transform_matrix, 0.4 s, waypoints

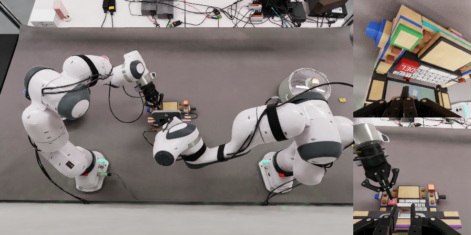R 196 77 264, 70 0 -72, 3 -100 2, 24. L 294 142 110, -61 -38 -69, 54 -84 -1, 0. Camera -154 26 1214, 34 1 -94, 1 -100 -1
right matrix: 0.715 0.030 0.699 0.196 0.038 -0.999 0.005 0.077 0.698 0.023 -0.715 0.264; gripper: 0.024
left matrix: 0.585 0.535 -0.610 0.294 0.376 -0.845 -0.381 0.142 -0.719 -0.006 -0.695 0.110; gripper: 0.000

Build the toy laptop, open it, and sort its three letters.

right matrix: 0.715 0.035 0.699 0.195 0.037 -0.999 0.012 0.074 0.698 0.017 -0.715 0.253; gripper: 0.000
left matrix: 0.585 0.535 -0.610 0.293 0.376 -0.845 -0.381 0.142 -0.719 -0.006 -0.695 0.110
